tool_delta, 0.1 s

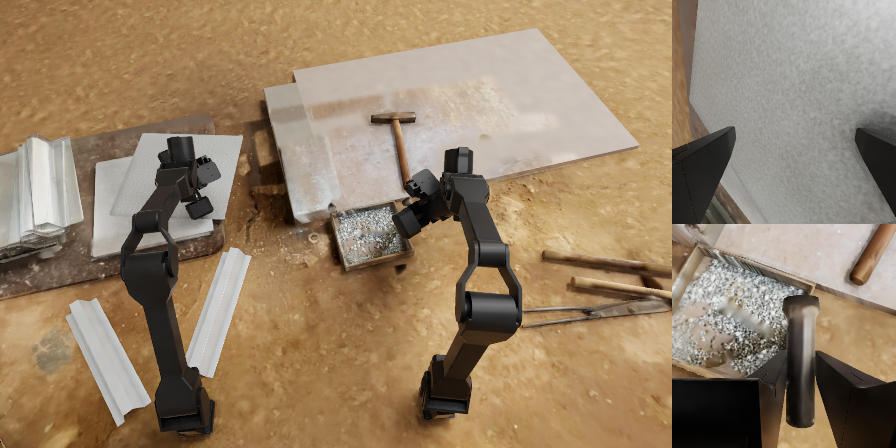R 187 819 539, -29 87 41, 82 1 57, 15. L -415 875 672, -34 76 55, 40 65 -65, 84. Camera 925, -1 85 53, 100 1 0

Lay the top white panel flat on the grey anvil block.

R500500500500500500485 L513494507500501501502
